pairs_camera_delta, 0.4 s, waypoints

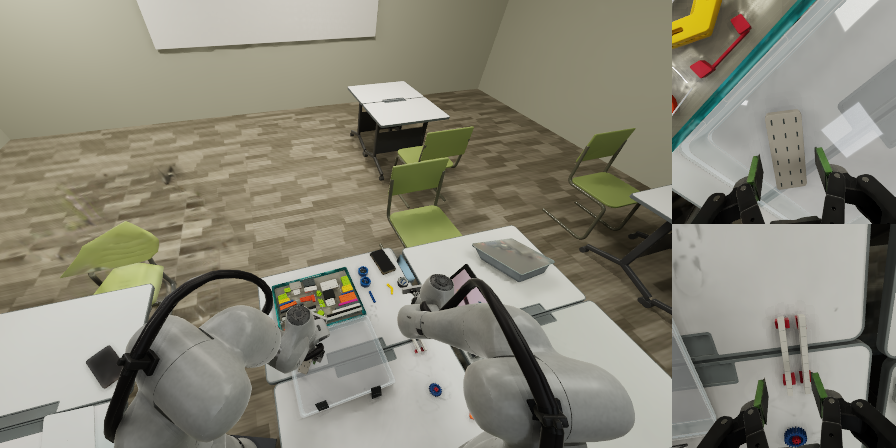R 308 411 1071, -1 70 71, 96 -19 20, 50. L -111 505 1056, -1 70 71, 95 22 -21, 60. Camera 1137, 1 -70 -71

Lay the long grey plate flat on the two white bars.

R: position x=+0 y=+0 z=+1 rotation rx=-0.3 ry=+0.0 rz=+0.2 grip=-1 | L: position x=+0 y=+6 z=+9 rotation rx=+0.1 ry=+0.0 rz=+0.2 grip=-1
